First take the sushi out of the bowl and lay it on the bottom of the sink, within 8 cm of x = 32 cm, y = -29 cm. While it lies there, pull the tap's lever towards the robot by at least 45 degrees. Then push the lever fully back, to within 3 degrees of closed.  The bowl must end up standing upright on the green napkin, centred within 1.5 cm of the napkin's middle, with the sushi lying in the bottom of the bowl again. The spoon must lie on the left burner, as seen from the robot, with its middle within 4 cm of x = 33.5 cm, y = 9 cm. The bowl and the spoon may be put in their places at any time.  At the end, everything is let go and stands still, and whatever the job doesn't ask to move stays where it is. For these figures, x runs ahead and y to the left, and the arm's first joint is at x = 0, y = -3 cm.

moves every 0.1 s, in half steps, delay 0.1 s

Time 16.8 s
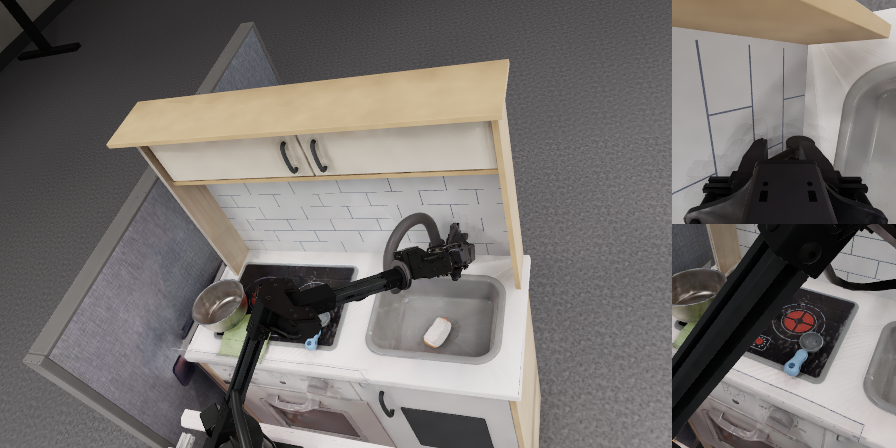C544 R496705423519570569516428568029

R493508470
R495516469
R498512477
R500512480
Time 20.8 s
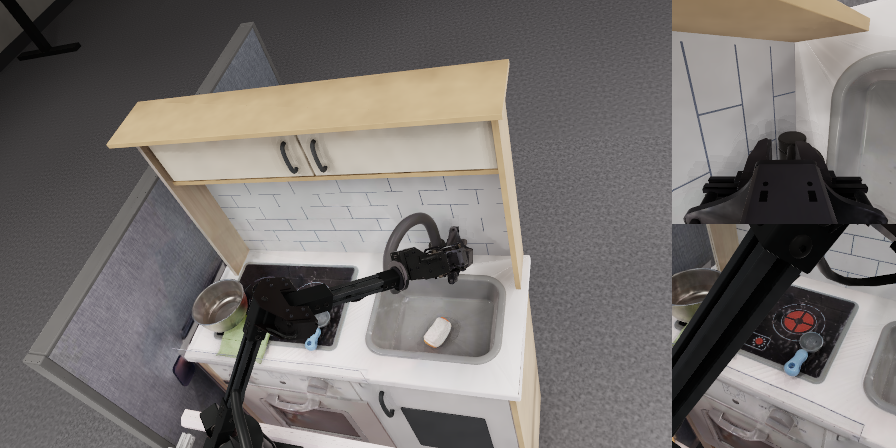C544 R496706422518572567523431568021

R490480536502492495500
R487482533503492496500
R488478530505494496500
R487482528505494496500
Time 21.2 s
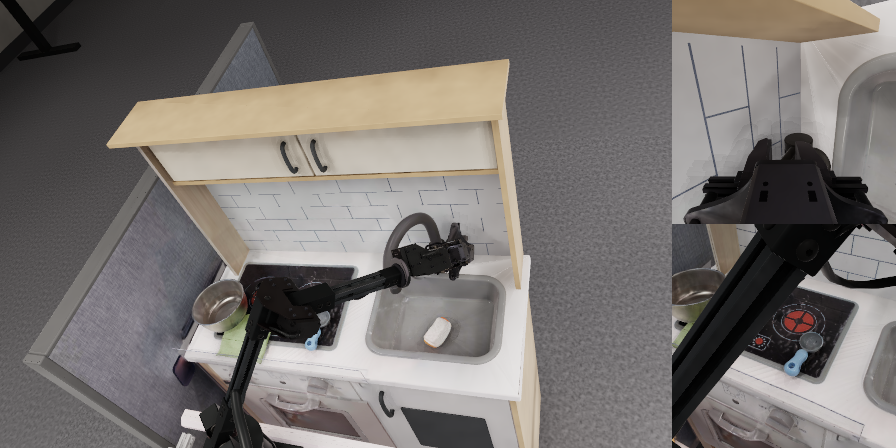C544 R497705423518572567523431569021

R487482528502494495500
R487482528502494495500
R487488524504494498500
R488494517
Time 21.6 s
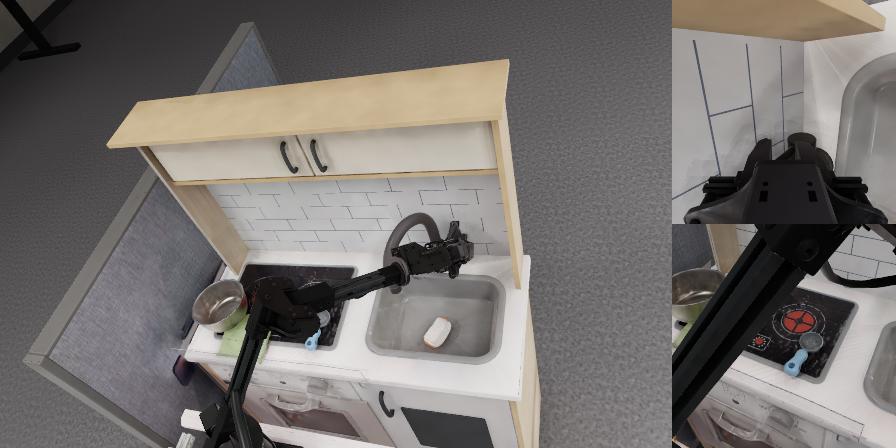C544 R496705424518572567521430569021

R491496513
R493496510
R493500508
R494498507
R496500506
R495502504
R497498504
R497498504
R497500504
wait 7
R493490475497496499500
R486478447495492498500
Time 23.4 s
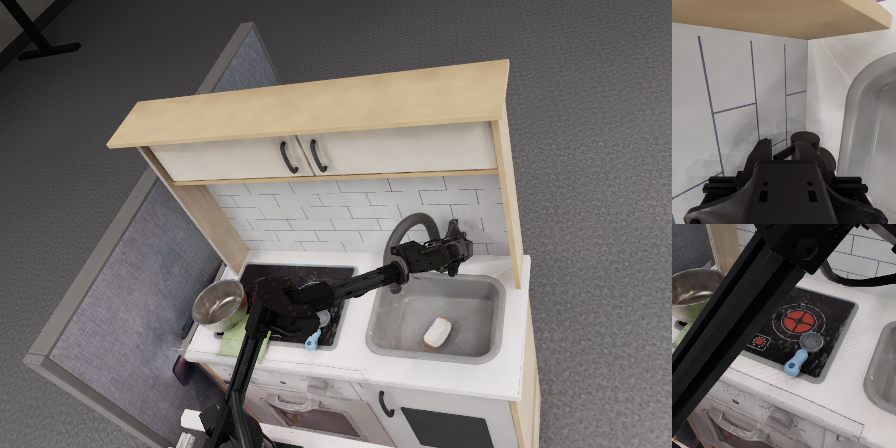C544 R496704424518572567519430569021

R491476451
R507494439490492498500
R511514433480480496500
R511526429476476496506
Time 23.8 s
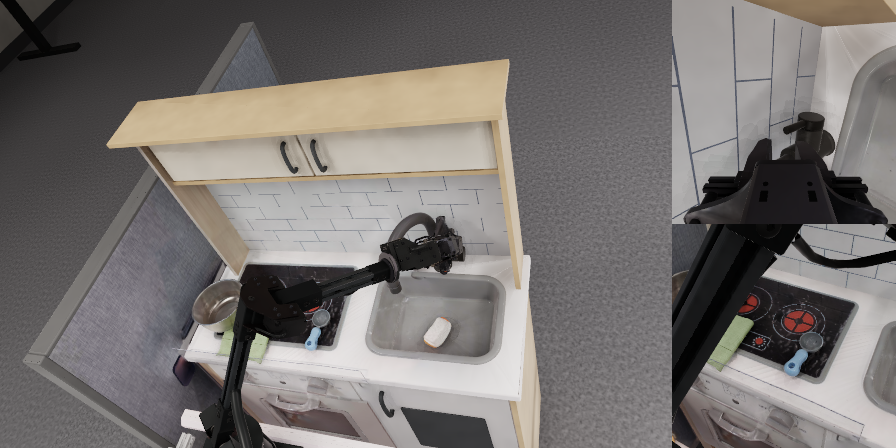C544 R491700421510574566507433574021

R512530431476476496506
R517530428476478496507
R521532426476480496500
R523530427477480493505
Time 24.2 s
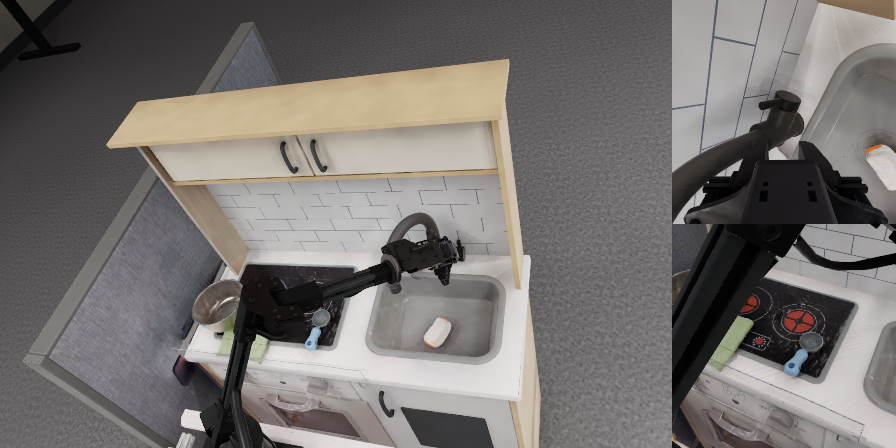C544 R486704416498583555483445582029

R519534427475480494500
R516534426475480494505
R514532430476480496500
R510532431476480496505
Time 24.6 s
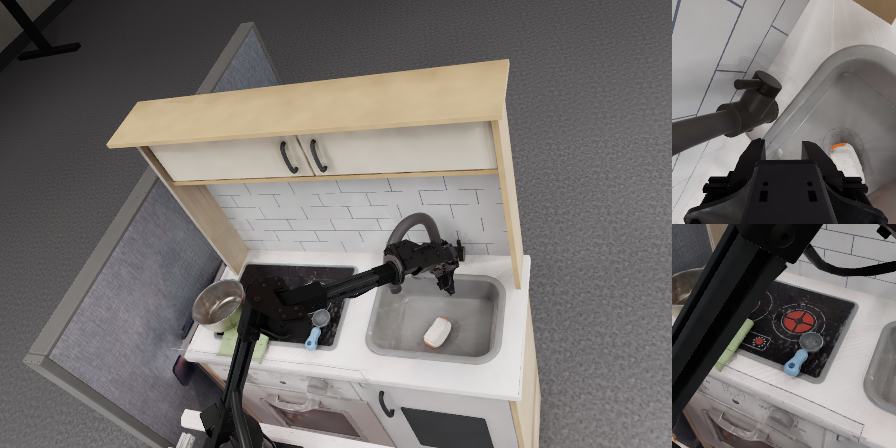C544 R484710410492591541461460583035

R505536431476480496500
R502532433476478496505
R497532437476478496500
R491534438474478497505
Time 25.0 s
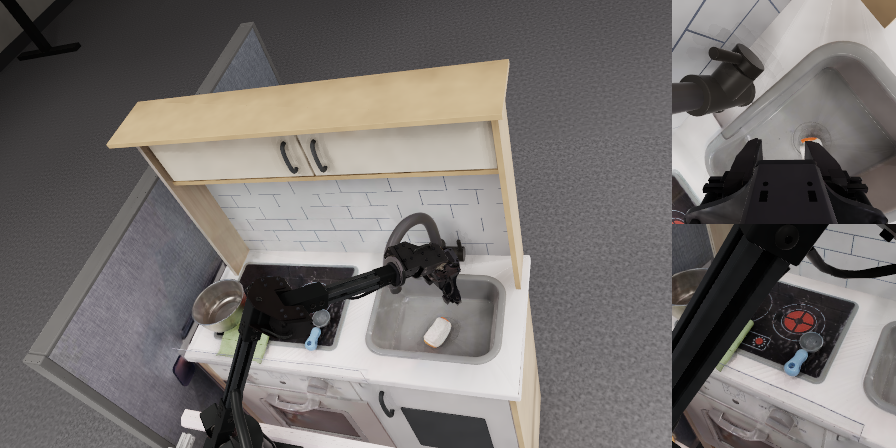C544 R483714404492596526442475577040

R490530445476480496500
R499520454484492499500
R507520457491500500500
R510524456493500499500
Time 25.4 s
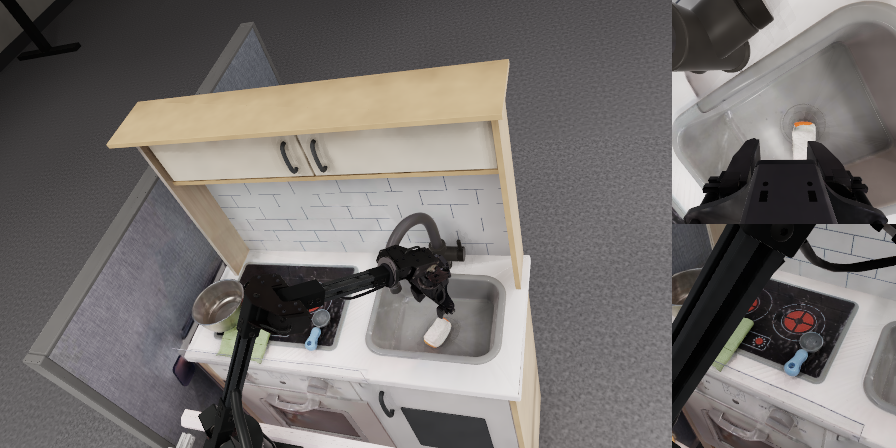C544 R478719402491598515431483570043

R509524454491502500500
R510520456493504499500
R512518459493504499500
R509518458493502499500
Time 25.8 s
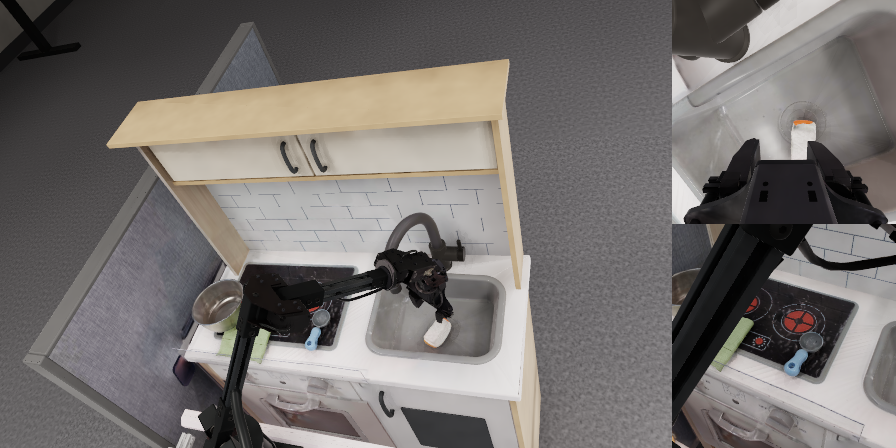C544 R477721401492599512428486568043

R511520457493502499500
R511516457494504501500
R514512458495506503500
R516508459496508502500
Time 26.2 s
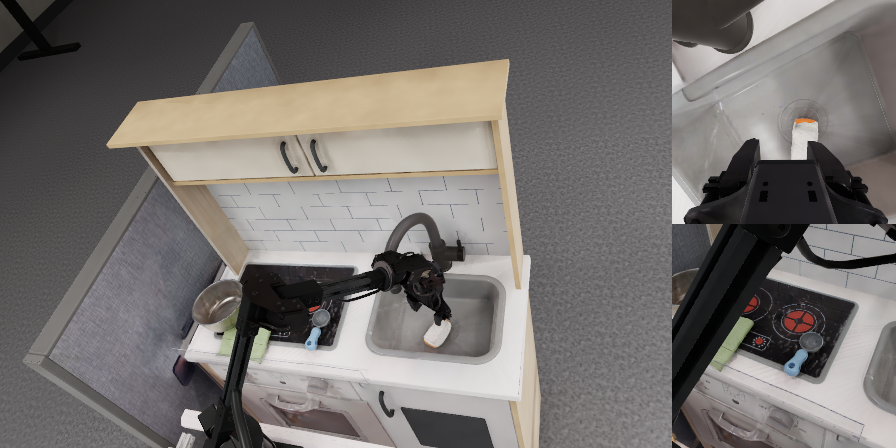C544 R476723400492599510426487566043

R519508460496508500500
R517508461496508500500
R517506461496510502500
R513504472498506501500
R508506479
